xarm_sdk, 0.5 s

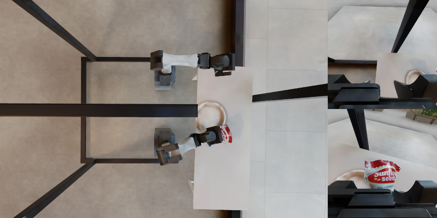R 335 -172 105, 81 10 -58, 21 -97 13, 57. L 340 246 293, 73 0 -68, 0 -100 1, 74. Camera -48 -11 1998, 2 0 -100, 100 0 2
right.set_servo_cartesian([335.3, -172.1, 105.1, 167.8, -53.8, 22.1])
right.set_gripper_position(654)
left.set_servo_cartesian([340.3, 246.1, 293.5, 179.4, -47.3, 0.7])
left.set_gripper_position(850)

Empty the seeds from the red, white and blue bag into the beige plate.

right.set_servo_cartesian([289.7, -130.0, 122.8, 165.9, -53.2, 21.8])
right.set_gripper_position(187)
left.set_servo_cartesian([340.2, 246.1, 293.3, 179.4, -47.2, 0.7])
